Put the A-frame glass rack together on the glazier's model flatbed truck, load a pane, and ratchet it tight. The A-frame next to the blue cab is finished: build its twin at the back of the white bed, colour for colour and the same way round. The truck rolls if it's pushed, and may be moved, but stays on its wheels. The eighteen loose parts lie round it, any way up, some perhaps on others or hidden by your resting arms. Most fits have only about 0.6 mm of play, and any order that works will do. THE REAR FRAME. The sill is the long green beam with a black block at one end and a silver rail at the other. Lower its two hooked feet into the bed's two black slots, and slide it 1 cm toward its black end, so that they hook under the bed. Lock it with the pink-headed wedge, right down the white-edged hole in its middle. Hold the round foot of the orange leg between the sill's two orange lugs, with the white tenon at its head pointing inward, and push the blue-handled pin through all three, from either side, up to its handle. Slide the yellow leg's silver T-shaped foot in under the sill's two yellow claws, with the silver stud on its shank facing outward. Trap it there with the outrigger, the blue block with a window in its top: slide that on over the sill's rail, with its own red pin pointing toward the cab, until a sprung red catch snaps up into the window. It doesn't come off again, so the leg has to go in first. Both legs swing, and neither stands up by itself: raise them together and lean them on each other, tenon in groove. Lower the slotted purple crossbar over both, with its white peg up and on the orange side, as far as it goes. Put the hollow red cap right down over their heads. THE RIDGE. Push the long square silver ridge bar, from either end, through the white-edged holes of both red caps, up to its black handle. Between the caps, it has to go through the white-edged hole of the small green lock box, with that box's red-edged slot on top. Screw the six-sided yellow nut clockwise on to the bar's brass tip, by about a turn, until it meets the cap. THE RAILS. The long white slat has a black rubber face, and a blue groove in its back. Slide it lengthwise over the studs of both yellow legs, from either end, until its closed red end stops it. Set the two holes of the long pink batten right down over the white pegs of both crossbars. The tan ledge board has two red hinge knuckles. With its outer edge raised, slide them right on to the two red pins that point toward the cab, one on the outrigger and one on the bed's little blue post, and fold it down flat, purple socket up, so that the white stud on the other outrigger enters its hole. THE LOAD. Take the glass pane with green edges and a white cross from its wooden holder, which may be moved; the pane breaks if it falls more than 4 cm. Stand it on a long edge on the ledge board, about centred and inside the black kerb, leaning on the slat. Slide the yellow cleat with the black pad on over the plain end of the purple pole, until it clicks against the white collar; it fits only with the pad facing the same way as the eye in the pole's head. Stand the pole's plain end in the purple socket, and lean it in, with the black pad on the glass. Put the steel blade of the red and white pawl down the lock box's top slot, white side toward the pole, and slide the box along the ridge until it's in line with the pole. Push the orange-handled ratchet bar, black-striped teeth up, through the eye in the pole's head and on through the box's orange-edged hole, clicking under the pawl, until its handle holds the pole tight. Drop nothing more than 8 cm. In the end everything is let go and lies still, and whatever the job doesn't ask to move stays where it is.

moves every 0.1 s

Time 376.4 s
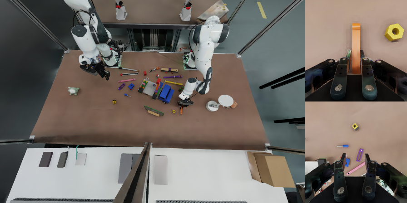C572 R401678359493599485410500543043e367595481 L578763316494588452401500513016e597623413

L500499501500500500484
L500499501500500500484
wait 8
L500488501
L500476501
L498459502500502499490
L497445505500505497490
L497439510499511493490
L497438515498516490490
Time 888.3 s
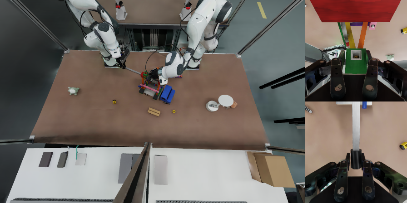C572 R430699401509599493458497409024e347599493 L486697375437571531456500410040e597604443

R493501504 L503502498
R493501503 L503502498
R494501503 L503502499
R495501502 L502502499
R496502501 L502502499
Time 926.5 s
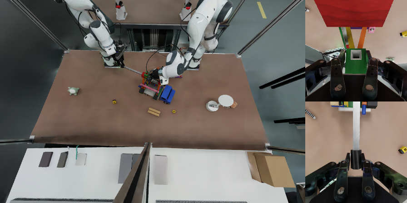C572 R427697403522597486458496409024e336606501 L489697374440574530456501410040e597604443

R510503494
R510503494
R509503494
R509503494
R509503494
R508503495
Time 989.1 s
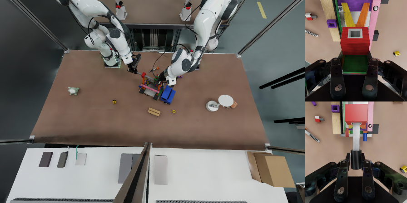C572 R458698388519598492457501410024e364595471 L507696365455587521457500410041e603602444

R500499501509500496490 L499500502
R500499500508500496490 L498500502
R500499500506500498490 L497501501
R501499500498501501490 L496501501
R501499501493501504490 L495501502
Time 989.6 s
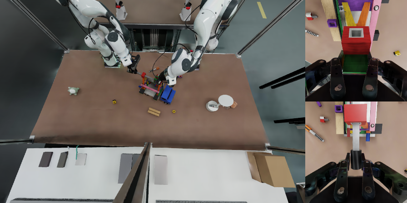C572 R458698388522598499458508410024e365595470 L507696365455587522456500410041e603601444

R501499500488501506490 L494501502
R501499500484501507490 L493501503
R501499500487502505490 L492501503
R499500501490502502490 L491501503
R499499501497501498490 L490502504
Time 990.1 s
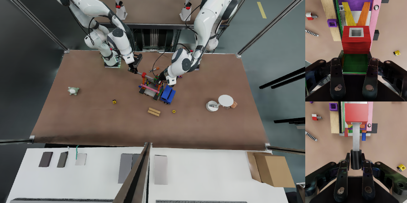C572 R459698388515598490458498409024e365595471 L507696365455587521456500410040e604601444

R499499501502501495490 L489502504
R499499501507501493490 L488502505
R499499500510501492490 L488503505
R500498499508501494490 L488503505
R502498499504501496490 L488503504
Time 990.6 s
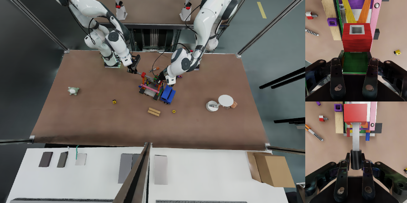C572 R458699388521598499458508410025e365595470 L506696366455587522456500410040e604601444

R503498499498501500490 L488503503
R504498499492501503490 L488503504
R504498499488501505490 L487503504
R504498499484502506490 L486503504
R503498500486502504490 L485503504
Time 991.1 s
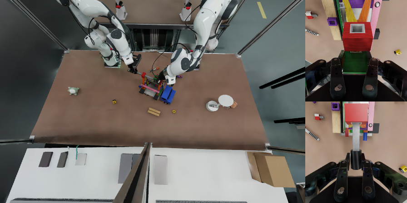C572 R458699388516598492458500409024e365595470 L506696366455587521456499410040e603601444

R502498500490502502490 L485503504
R501498500497501497490 L485503506
R501498500502501495490 L484503506
R501498500502501495490 L483503507
R501498499501501496490 L482503507
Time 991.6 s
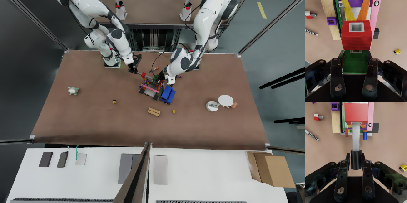C572 R458699388517598493458501409024e365595471 L505696366455587521456499410040e603601445

R502498499500501497490 L484504506
R502497499499501497490 L486504505
R503497499499501497490 L486504505
R503497499 L486504505
R503497499 L486504505
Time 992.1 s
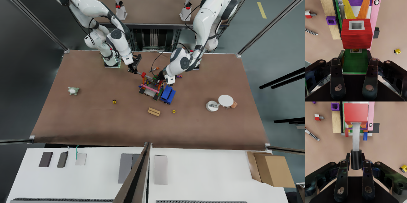C572 R458699388517598494458502409024e365595471 L505695366455587521456499410040e603601445

R503497499 L487504505
R503497499 L487504505
R503497499 L487504505
R503497499501501497490 L488504504500499499490
R503497499504501495490 L489504503500499498490
R503497499503501496490 L490504503500499497490
R503497499502501497490 L492504502499499496490
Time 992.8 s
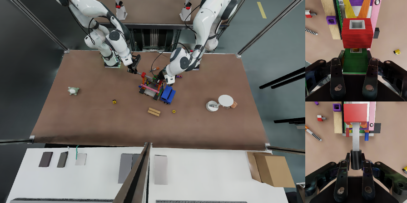C572 R458699388520598497458505410024e365595470 L504696367455587521457499410040e603601445

R504497499498501499490 L490503502499500497490
R504497499495501501490 L489503503
R504497499492501502490 L487503504
R504497499489501504490 L485503505
R504497499490501503490 L483503506
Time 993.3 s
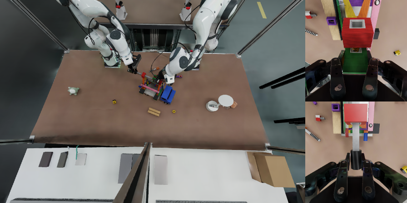C572 R458699388518598494458502409024e365595470 L504696367456588520456499410040e603601445

R503498500492501502490 L481503506
R501498499497501499490 L482503505
R500498499500501498490 L481504505
R501498499503501497490 L479504506
R501498499505501495490 L479504506
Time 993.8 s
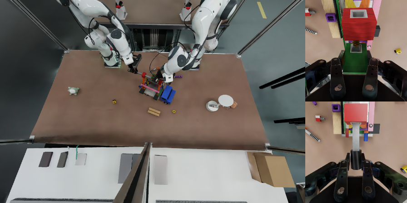C572 R459699388519598494457503410024e365595470 L501695369456588519457498410040e603601445

R501498498504501496490 L480504505
R502497497502500498490 L479504506
R503497497 L480505506
R504497498497501500490 L478504507
R505496498495501501490 L476504509
R505496498494501501490 L476504509
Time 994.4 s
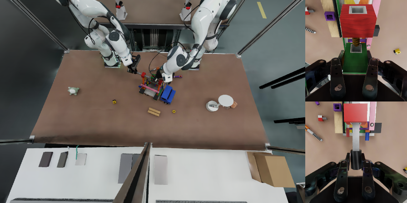C572 R458699388520598497458506410024e365595470 L500695369456588519457498410040e602602445

R505496497492501502490 L473505510
R505496498490501503490 L471505511
R505496498490501503490 L472505511
R504496498491502502490 L473505509
R502497497493502501490 L476505505
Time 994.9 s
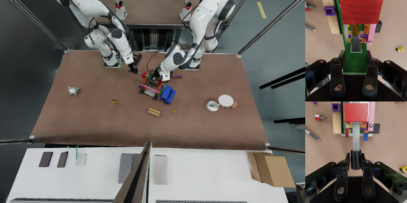C572 R459699388517598493458501409024e365595471 L496695372456588519456498410040e601602446

R501497496494502500490 L480506503
R500497496497502499490 L480505503
R501497496499501498490 L480505503
R501497496 L481505503
R501497496502501497490 L480505504
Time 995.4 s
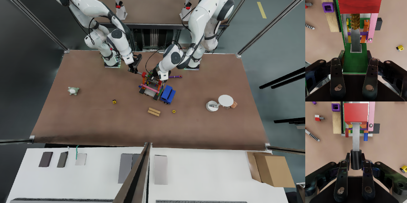C572 R459699389518598493458501409024e365595471 L493695373457588519456498410040e599602446

R501496496504501496490 L480505504
R501496496504501496490 L481505504
R502496495502501497490 L480505504
R503496495 L479505506
R504495496 L479505507
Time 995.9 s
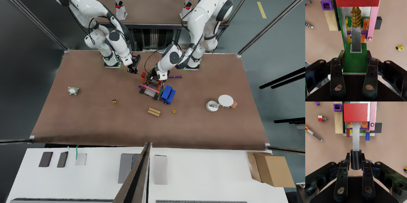C572 R458699388520598497457506410024e365595470 L491695373457588519457498410040e598603445

R505495496498500500490 L477505509
R505495496495500501490 L475505510
R505495496494500501490 L474505511
R505495496494500501490 L474505511
R506495496495501501490 L474505511
R506495496495501501490 L475505510
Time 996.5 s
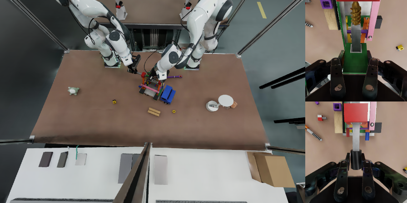C572 R458700388520598497458506410024e365595470 L490695373457588519457498410040e598603445

R505495496495501501490 L477505509
R505495496495501501490 L479505508
R505495496495501501490 L480505507
R505495496495501501490 L480505507
R505495496495501501490 L481505507
R505495496495501501490 L481505507
R505494496498501499490 L481506506
R505493496500501498490 L481508506
R505491496 L481509505
R505490496 L481510505
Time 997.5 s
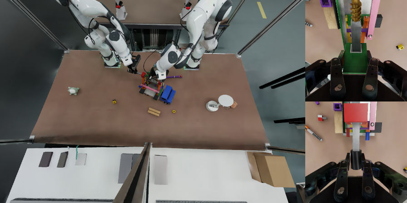C572 R458700388520598497458506410024e365595470 L489695374457588519457498410040e597603445

R506490496497501500490 L482510505
R506490496494501501490 L482510505
R506490496492501502490 L482510505
R506490496489501503490 L482510505
R506491497490501503490 L482509505
R504492497492501502490 L484509504
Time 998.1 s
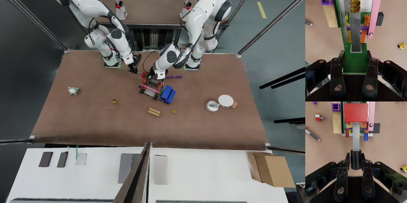C572 R459699388518598493458501409024e365595470 L487695376457588519456498410040e597604445

R502493496496501499490 L488508500
R501494496499501498490 L494507498
R502494496502501497490 L498506497
R503495497505500495490 L499505498
R503495497501500497490 L500504498
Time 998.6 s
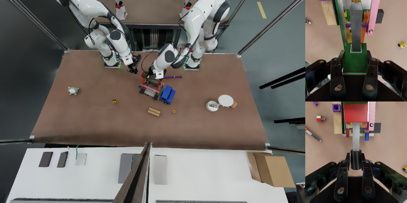C572 R459699388519598495456504410024e365595470 L485695376457588519456498410040e595604445

R503495496496499500490 L500504499
R503495497495500501490 L501504499
R503495497495500501490 L501504499
R503495497495500501490 L501504499
R503495497495500501490 L501504499
R503495497495500501490 L501504499
R504495498496500500490 L501504499
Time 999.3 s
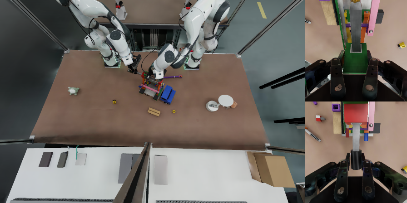C572 R458699388519598495457503410024e365595470 L485696376457588519456498410040e595604445

R503495498 L501504499
R503495498 L501504499
R503495498 L501504499
R503495498 L501504499
R501494500 L501503499501500499525
R499494501 L501502499501500499525
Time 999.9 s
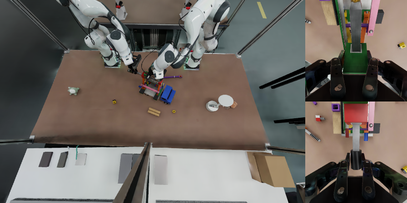C572 R458699388519598494457503410024e365595470 L485696376457588519456499410043e595604445

R499494501 L501502499501500499525
R499494501 L501501498500500499521
R498494502 L501498494500499500508
R498494502 L502495492
R498494502 L515494486
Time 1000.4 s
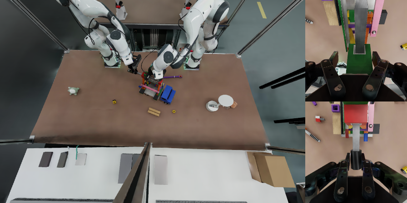C572 R459699388519598494457503410024e365595470 L485697377458588521456500410066e595605445

R498494502 L528495480
R498494502 L540496477500500501500
R498494503 L547496479
R498494503 L550495482500502503500
R498495503 L551494487500502503500
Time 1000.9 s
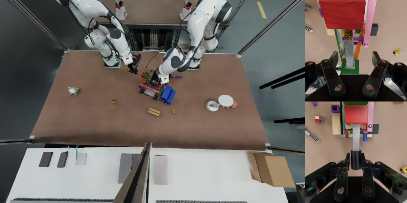C572 R459699388519598492457501410024e364595471 L496697366458589520458500409066e597604443

R498496502 L538494496500502503500
R499499502 L535494499500502503500
L532495500500503503500
L532496500500503503500
L527496501500503503500
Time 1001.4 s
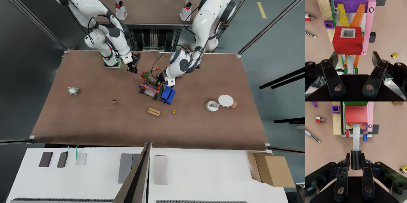C572 R458698388520598492457501410024e363595472 L506697362457588520458500409066e601603442

L524496502500502503500
L521495503500502503500
L520496503500502503500
L520496504500502503500
L519496504500502503500
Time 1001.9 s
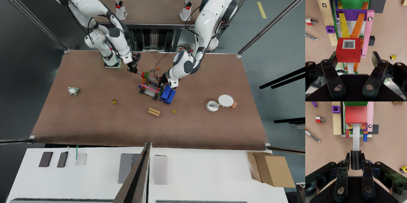C572 R458698388520598492457501410024e363595472 L511697359457588520458501409066e603602442

L518495504500502503500
L518495505500502503500
L517495505500502503500
L515495506500502503500
L512495507499502503500
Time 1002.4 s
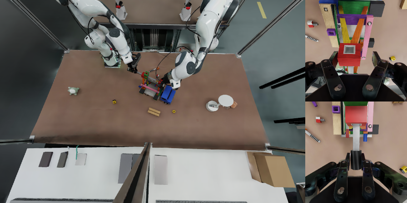C572 R458698388520598492457501410024e363595472 L514697358457588520459501409066e604602442

L510496508499503503500
L509496509499503503500
L509496508500502503500
L508496508500502503500
L508496507
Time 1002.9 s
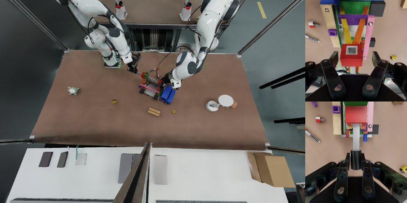C572 R458698388520598492457501410024e363595472 L515696359456587521457500410066e605601442

L506497505
L503498503
hold
L498501499
L498502498
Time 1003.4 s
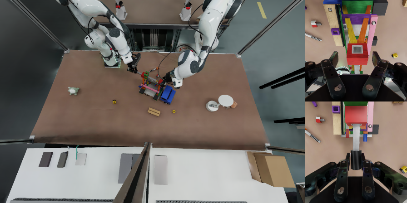C572 R458698388520598492457501410024e363595472 L518695360455586522456500410066e608600444

L498502497
L498502497
L498502497
L498502497
L498502497
L498502497
L498502497
L498502497
L498502498
L498501498
L497500498
L497499499
L498499499
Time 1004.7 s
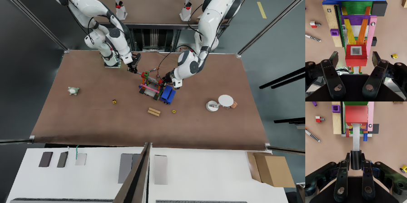C572 R458698388520598492457501410024e363595472 L517696360455587521457499410066e607600444

L498499500
hold
hold
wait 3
R500501499499500499490 L501500501500500499460
R500502499498500497490 L501500501500500499460
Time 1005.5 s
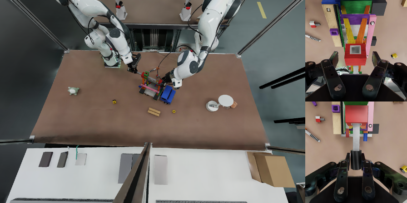C572 R458698388520598492457501410024e363595472 L517696360455587521456499410066e607601443

R500502499498500497490 L501500501500500499460
R500502499498500497490 L501500501500500499460
R500502500498500497490 L501500500500500499460
R500501500499500497490 L501500500500500499460
L501500500500500499460
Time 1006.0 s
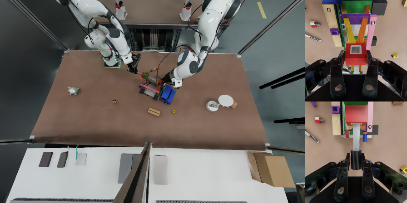C572 R459699388521597491457501410024e363595472 L517696360455587521456499410041e607601444

hold
R499499502
R499499503
R499499503
R499499503
R499498503
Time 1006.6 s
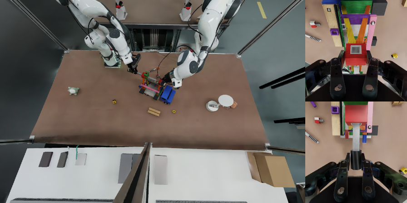C572 R459699387521597491458500409024e363595472 L517696360455587521456499410041e607601444

R499498503
R499498503
R499498503
R499498503
R499498502
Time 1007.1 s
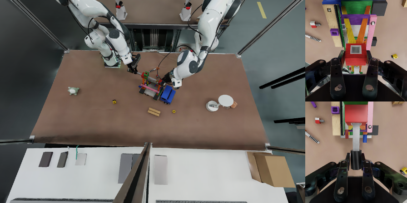C572 R458699388522597491457501410024e363595472 L517696360455587521456500410041e607601444

R500498502
R501497501
R503498501501500498490
R504498500503500497490
R505497499503500498490
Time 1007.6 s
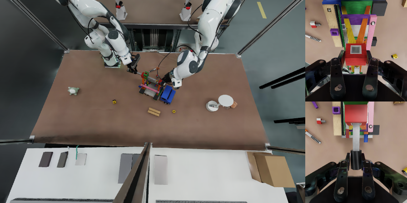C572 R458699388523597493457504410024e363595472 L517696360455587521456500410041e607601444

R506497499
R507496498499500501490
R508496498497499503490
R508496496495499504490
R509496495493499505490
